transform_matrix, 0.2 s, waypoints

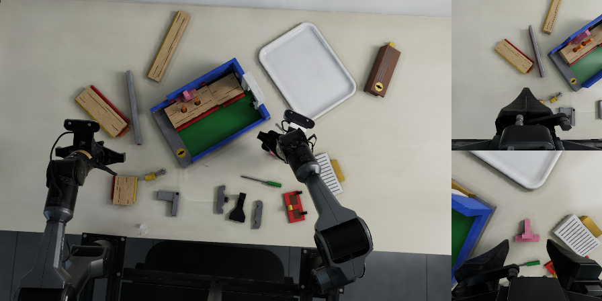R 318 -176 63, 9 -5 -99, -39 -92 1, 76. L 277 305 157, 39 -2 -92, -2 -100 1, 0. Camera 127 -26 1315, 14 1 -99, 7 -100 0
right matrix: 0.916 -0.390 0.095 0.318 -0.387 -0.921 -0.049 -0.176 0.106 0.008 -0.994 0.063; gripper: 0.076
left matrix: 0.920 -0.022 0.390 0.277 -0.016 -1.000 -0.018 0.305 0.391 0.010 -0.921 0.157; gripper: 0.000

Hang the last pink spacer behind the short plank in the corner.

right matrix: 0.916 -0.389 0.093 0.319 -0.386 -0.921 -0.049 -0.177 0.105 0.009 -0.994 0.045; gripper: 0.075
left matrix: 0.919 -0.020 0.394 0.277 -0.016 -1.000 -0.014 0.306 0.394 0.007 -0.919 0.158
